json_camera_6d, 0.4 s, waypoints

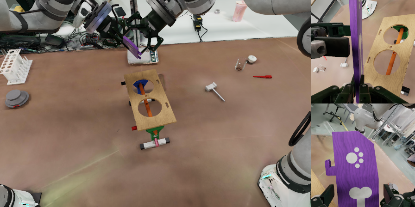R -93 -217 749, -72 69 3, -69 -71 -13, 88. L -115 -239 822, 70 59 40, -65 76 4, 9. Camera 857, 0 -62 -79
{"right": {"position": [-0.093, -0.217, 0.749], "rotation": [0.069, 0.119, -0.991, -0.692, -0.709, -0.133], "gripper": 0.088}, "left": {"position": [-0.115, -0.239, 0.822], "rotation": [0.280, 0.287, -0.916, -0.652, 0.757, 0.038], "gripper": 0.009}}

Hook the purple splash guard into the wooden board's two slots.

{"right": {"position": [-0.093, -0.217, 0.749], "rotation": [0.077, 0.118, -0.990, -0.691, -0.710, -0.138], "gripper": 0.088}, "left": {"position": [-0.115, -0.240, 0.822], "rotation": [0.269, 0.296, -0.916, -0.660, 0.749, 0.048], "gripper": 0.000}}
